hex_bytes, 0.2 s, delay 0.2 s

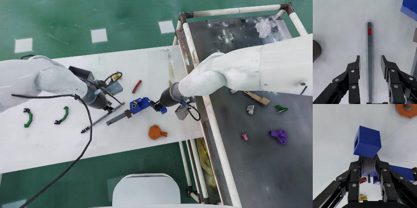R 36 732 237, -30 95 9, -63 -12 -76, 23. L -186 756 231, 14 98 11, 62 0 -78, 36. Camera 809, 5 95 32, 100 -5 0

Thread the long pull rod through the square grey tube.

800800800800800800FFF7F780887480C8027F3C9C
